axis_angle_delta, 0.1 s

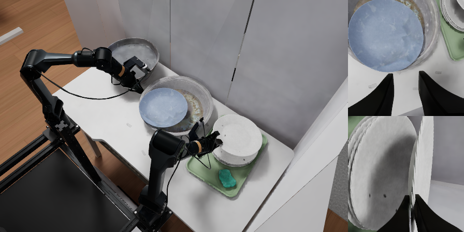R 392 -327 119, 84 -32 -45, 42 -16 89, 5. L 279 35 302, 38 -29 -88, -19 -95 23, 28. Camera -173 -561 1198, 42 37 -83, 66 -75 0

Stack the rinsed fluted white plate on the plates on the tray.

right position: -0.2 0.0 -1.4; rotation: 0.64 0.57 -0.52 1.0; gripper: 0.0
left position: 0.1 0.2 -0.9; rotation: -0.43 0.31 0.85 3.8; gripper: 2.4
